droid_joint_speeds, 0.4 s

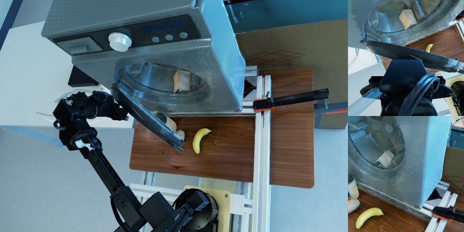R joints 47 -17 9 -14 86 68, 194 156 327, 34 1 -94, -35 -93 -13, 20. Camera 6 -249 811, 31 44 -84, 16 -90 -41

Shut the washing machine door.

[-0.45, 0.09, -0.07, 0.09, -0.14, -0.35, 0.60]
